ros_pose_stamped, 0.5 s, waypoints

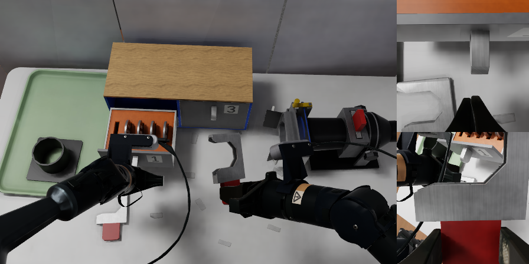R 199 -62 296, 32 70 -64, 37 -71 -60, 40. L 276 154 124, 34 -1 -94, -1 -100 0, 0. Camera -17 -7 956, 44 1 -90, 3 -100 0
right_pose: {position: {x: 0.1991, y: -0.0623, z: 0.2964}, orientation: {x: -0.898, y: -0.115, z: -0.223, w: 0.361}}
right_gripper: {position: 0.0399}
left_pose: {position: {x: 0.2761, y: 0.1537, z: 0.1237}, orientation: {x: 0.985, y: -0.004, z: 0.173, w: 0.003}}
left_gripper: {position: 0.0000}

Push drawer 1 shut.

right_pose: {position: {x: 0.1992, y: -0.0622, z: 0.2963}, orientation: {x: -0.898, y: -0.114, z: -0.222, w: 0.361}}
right_gripper: {position: 0.0001}
left_pose: {position: {x: 0.3341, y: 0.1481, z: 0.1143}, orientation: {x: 0.986, y: -0.008, z: 0.169, w: 0.004}}
